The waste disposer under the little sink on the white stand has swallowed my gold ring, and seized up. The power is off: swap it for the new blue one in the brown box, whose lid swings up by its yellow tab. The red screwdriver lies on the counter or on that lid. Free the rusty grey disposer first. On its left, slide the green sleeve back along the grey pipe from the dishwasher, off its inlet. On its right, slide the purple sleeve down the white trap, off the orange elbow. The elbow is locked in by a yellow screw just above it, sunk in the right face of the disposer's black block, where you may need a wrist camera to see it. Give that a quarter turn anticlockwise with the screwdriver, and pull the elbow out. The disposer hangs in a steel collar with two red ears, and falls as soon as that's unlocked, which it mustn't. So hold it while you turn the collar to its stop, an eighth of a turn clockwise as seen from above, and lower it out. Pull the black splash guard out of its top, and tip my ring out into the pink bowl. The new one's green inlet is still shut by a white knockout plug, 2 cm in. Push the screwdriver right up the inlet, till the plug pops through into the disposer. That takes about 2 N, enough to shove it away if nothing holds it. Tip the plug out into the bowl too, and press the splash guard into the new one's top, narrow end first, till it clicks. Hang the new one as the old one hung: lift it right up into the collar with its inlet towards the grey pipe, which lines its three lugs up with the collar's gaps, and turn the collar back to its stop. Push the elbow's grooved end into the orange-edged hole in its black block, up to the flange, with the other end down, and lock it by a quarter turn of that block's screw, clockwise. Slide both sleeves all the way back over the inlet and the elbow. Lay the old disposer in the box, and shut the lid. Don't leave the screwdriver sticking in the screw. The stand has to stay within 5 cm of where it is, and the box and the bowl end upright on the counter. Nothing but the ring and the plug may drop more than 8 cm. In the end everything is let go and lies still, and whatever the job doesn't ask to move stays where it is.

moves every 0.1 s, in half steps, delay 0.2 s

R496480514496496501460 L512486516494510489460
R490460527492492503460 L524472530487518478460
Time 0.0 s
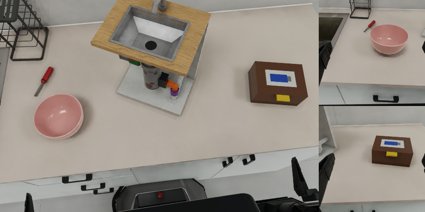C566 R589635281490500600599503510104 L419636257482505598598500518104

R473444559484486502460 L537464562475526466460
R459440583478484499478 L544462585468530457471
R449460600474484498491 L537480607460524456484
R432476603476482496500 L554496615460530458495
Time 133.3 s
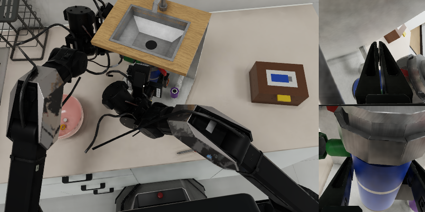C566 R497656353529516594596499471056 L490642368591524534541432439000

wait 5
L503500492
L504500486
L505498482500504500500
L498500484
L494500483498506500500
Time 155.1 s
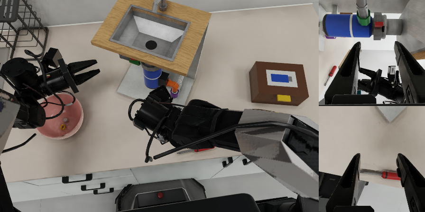C566 R512658306493591541584483552042 L457643345590503544502400503037

R527478439475446508500
R525502453472446512500
R523520465472446514500
R524542487475450519500
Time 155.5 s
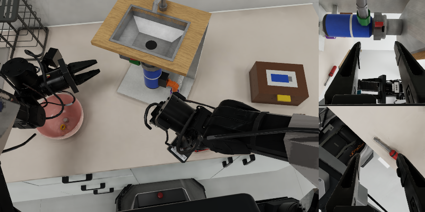C566 R515654292473596513553503585042 L457643345590503544502400503037

R523558497474452524500
R530576515477458533500
R536588528478464537500
R546588531483474544500
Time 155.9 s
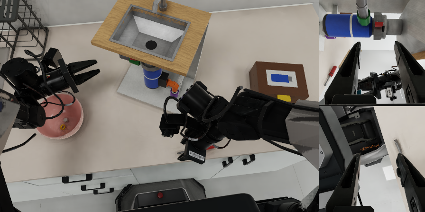C566 R517663291453587483511524596042 L457643345590503544502400503037

R548580531488480551500
R555564524496488554500
R556552520500496557500
R558538515508502556500
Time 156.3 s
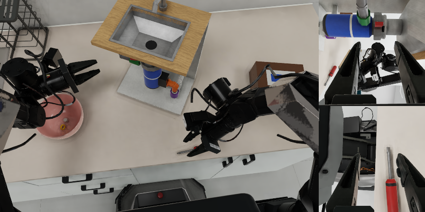C566 R523676297428562468480525595042 L457643345590503544502400503037

R559528513514508557500
R549516507512512544500
R540512506508514529500
R522506499506506515500
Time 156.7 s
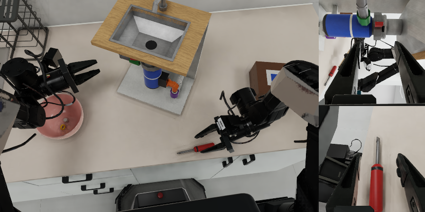C566 R533680300408531475475505597042 L457643345590503544502400503037

R510506498
R503502496
hold
hold
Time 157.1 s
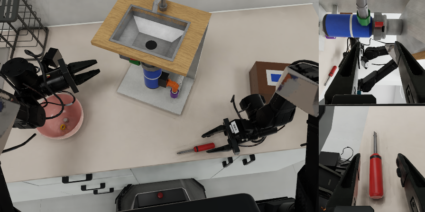C566 R536681301406526478477499597042 L457643345590503544502400503037

hold
R502518498
R502532500
R502528500
R498524500
R494522499
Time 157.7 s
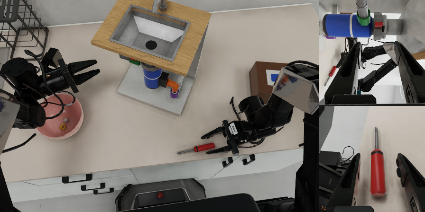C566 R536685300406526477477501597042 L457643345590503544502400503037

R493520495
R491516491
R493512495
R491510495
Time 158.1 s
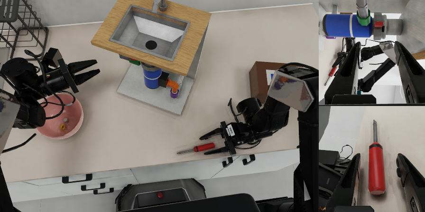C566 R535688301406526478478500597042 L457643345590503544502400503037

R489508494
R487506490
R491504493
R497502493
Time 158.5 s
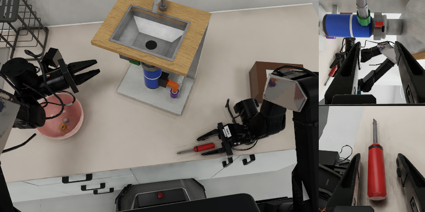C566 R532689300406525478478500597042 L457643345590503544502400503037

hold
R500502498498500500466
R500502498498500500466
R500502498498500500481
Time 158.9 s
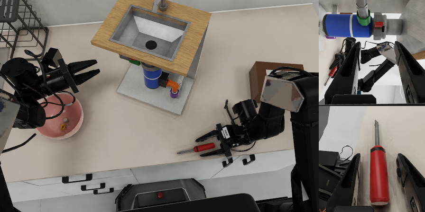C566 R532690300406525478477500597028 L457643345590503544502400503037

R500500500500500498492
R500500500500500498492
R500500500500500500491
hold
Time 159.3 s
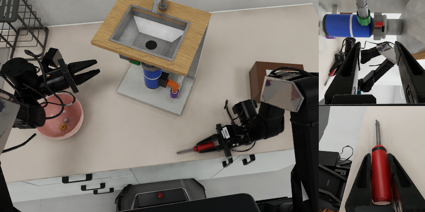C566 R532690300406525478477500597018 L457643345590503544502400503037

hold
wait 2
R500480502
R499460506502500498490
R500432538525506496490
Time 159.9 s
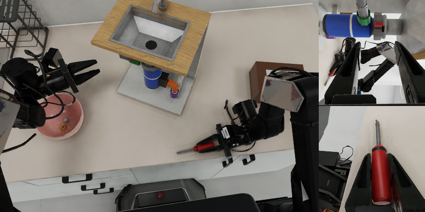C566 R532689299406526478477502597018 L457643345590503544502400503037

R500416571545512495490
R503402589557518496490
R508400594561520495490
R513396591561524495490
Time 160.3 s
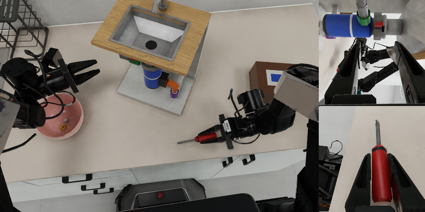C566 R532676309407535491484482597018 L457643345590503544502400503037

R515392589559526497490
R507424590557530494490
R496456594554536492490
R469486570537528495490
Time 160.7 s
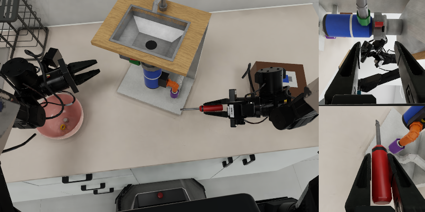C566 R535658329410537524500444583018 L457643345590503544502400503037

R447504547520516499490
R461510520508504499490
R483506506
hold
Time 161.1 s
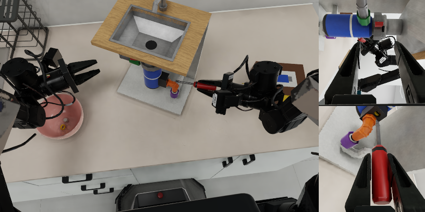C566 R528658339416534543509431571018 L457643345590503544502400503037

R500496502
R499496504
R501496504
R500496502
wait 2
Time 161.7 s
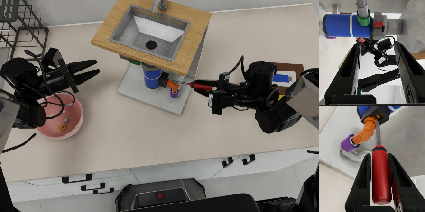C566 R528658339416534543509430571018 L457643345590503544502400503037

R495500505
R493502509
R490502511
R489506508
R491506505
R496506501
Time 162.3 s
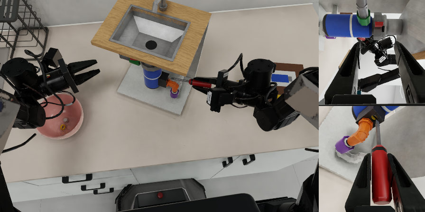C566 R527657342416532544509429570018 L457643345590503544502400503037

R498506500
R498504498
R498504498
R498504498
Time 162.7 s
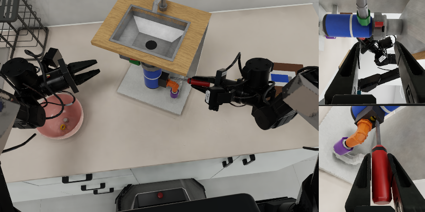C566 R526657342416532544509429570018 L457643345590503544502400503037

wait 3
R498504498
R499508496
R498506498
hold
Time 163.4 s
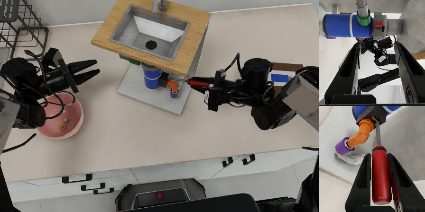C566 R526658342416533544509430571018 L457643345590503544502400503037

hold
hold
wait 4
R496500499
R492500501
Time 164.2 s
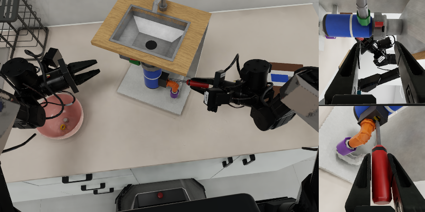C566 R526658342416533544509430571018 L457643345590503544502400503037

R488500502
R487500504
R487500504
R489500504
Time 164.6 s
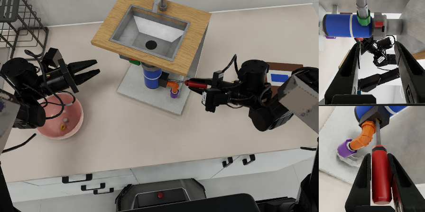C566 R524659342416533544509430571018 L457643345590503544502400503037

R487502504
R487502504
R492502503
R500500500
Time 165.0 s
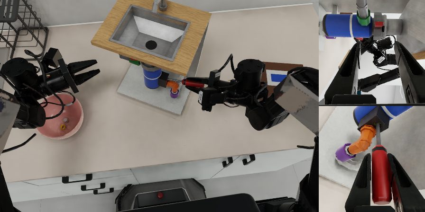C566 R522659342416533544509430571018 L457643345590503544502400503037

hold
R502500500
R502498498
hold
R502498500485500506490
R502500502470502510490
R499500504454504513490
R499500504441506516490
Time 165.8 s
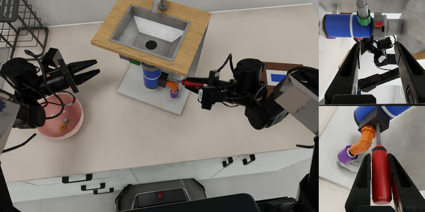C566 R522659342415534541512438578018 L457643345590503544502400503037

R501498504439506515490
R501498504439506515490
R501498504439508515490
R501498506439508515490
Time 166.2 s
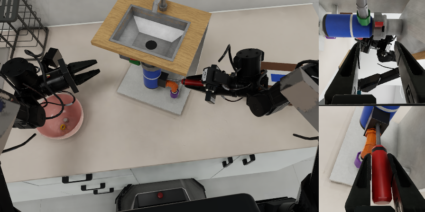C566 R522659342413540528522480595018 L457643345590503544502400503037

R501498506437508515490
R499498506437506515490
R501498506439508515490
R501498506439508515490
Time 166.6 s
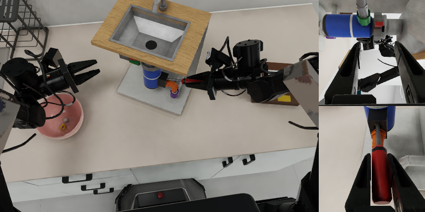C566 R522659342410540515528528592018 L457643345590503544502400503037

R501500506441508516490
R501500506439508515490
R501500506452506511490
R501500508464504509490
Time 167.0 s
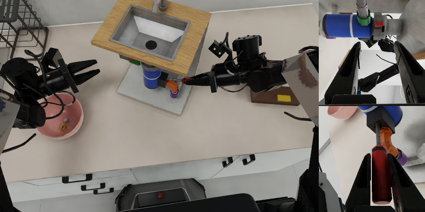C566 R522659342406534504527569566018 L457643345590503544502400503037

R499500506483502506490
R499500506
R502498502512500498490
R504498503525498494490
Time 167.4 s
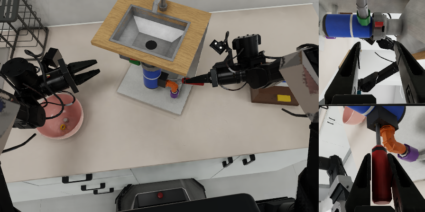C566 R522659342405530500525580554018 L457643345590503544502400503037

R516496500523498493490
R527494496515500496490
R533490495
R535490493
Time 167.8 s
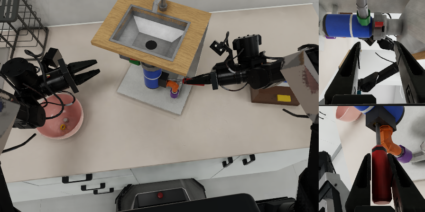C566 R524659342406533502526570566018 L457643345590503544502400503037

R523492497
R510494499
R502494498
R502494498
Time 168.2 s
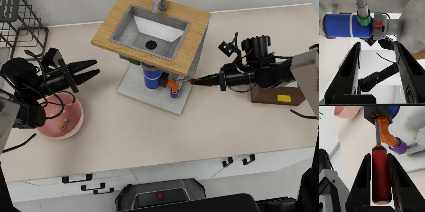C566 R528659342406533504527570566018 L457643345590503544502400503037

R502494498
R500494498
R502496500
hold
hold
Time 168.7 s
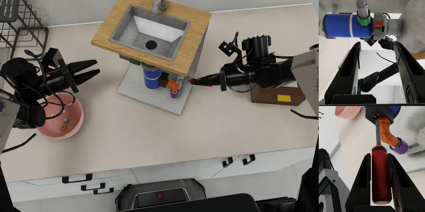C566 R528658341406533503527570566018 L457643345590503544502400503037

hold
hold
R514496490502496500490
R529494480504494499490
R488494456518480501490
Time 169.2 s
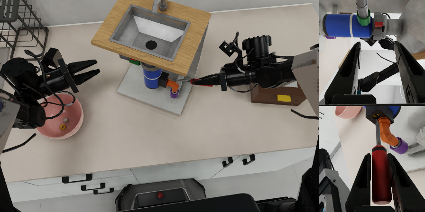C566 R529658340406533502525569567018 L457643345590503544502400503037

R440494430532464503490
R410502410534454505490
R410506408533452507490
R411522418535458507490
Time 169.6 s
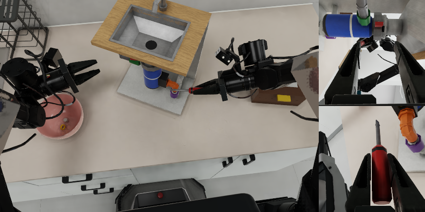C566 R522657329406532489509555583018 L457643345590503544502400503037

R410538426535462507490
R411562434535466507490
R413578445533472509490
R416588451529480510490
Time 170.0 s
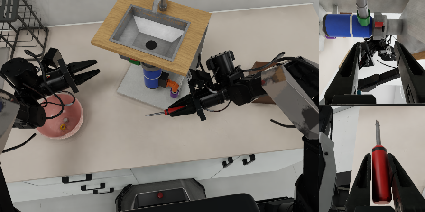C566 R504662315409531472481529594018 L457643345590503544502400503037

R420594454527484510490
R434594454523488509490
R446592456519490511490
R470580467509494505490
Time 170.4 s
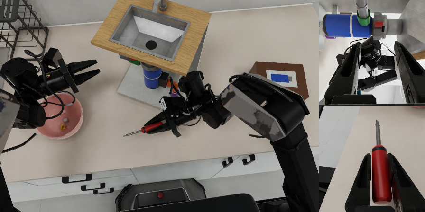C566 R488676308410529469469505595018 L457643345590503544502400503037

R489572480
R499544494
R500520498
R498504502
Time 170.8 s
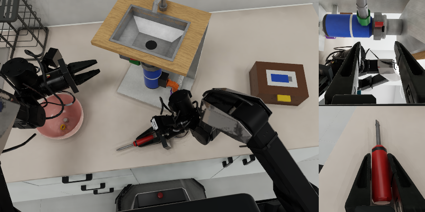C566 R485689303410528467466501594018 L457643345590503544502400503037

hold
hold
hold
hold
hold
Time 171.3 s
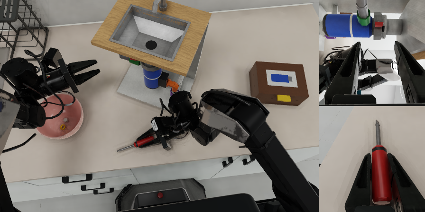C566 R485689303410529468466501594018 L457643345590503544502400503037

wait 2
R500500500502500500525
R500500498502500500525
R500502498500500500517
hold
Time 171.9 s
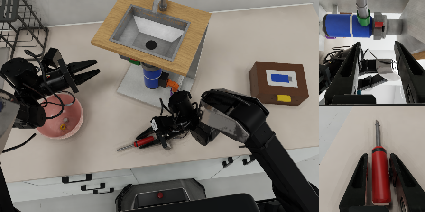C566 R484689304410529468467500594040 L457643345590503544502400503037

hold
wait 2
R510480503
R519460509
R538432528501524494500
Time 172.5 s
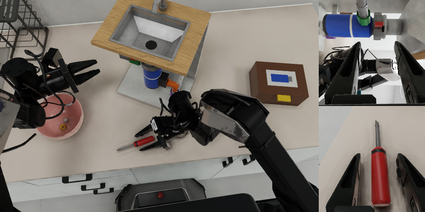C566 R485689303410529468466500594042 L457643345590503544502400503037

R554418548502546488500
R565424552501558490506
R568434557501564492506
R574458561499566490500
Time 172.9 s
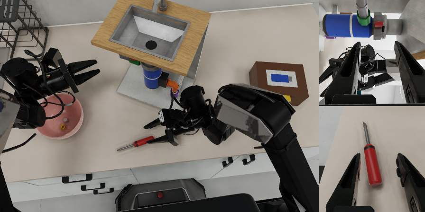C566 R494677311407536493493503600045 L457643345590503544502400503037

R575472570497566492500
R577488582499566492500
R580502591500566488500
R570508575498554490500
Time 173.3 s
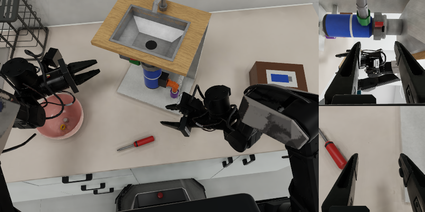C566 R509672326417543536541503591048 L457643345590503544502400503037

R557504555499540494500
R532502529499522496500
R511500510498506500500
hold
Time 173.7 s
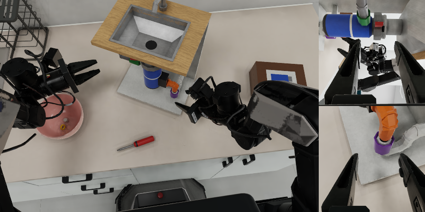C566 R520674337434548558566500575048 L457643345590503544502400503037

hold
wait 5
R491506509500500498500
R479512517499498496500
R475514521
